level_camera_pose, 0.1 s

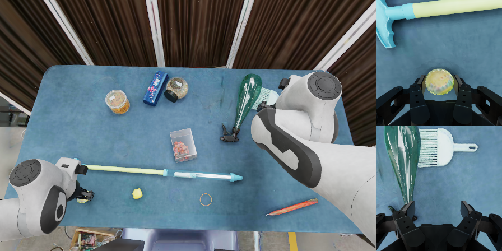R 315 703 304, 7 98 19, 93 1 -38, 76. L -384 837 42, -2 99 -11, 99 0 -17, 45. Camera 865, 1 93 36, 100 -1 0
R579676326507598519593501462076 L404709261498599489599500483045

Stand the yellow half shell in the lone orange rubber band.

R579676326507598519593500462076 L404706260498599488598500483005
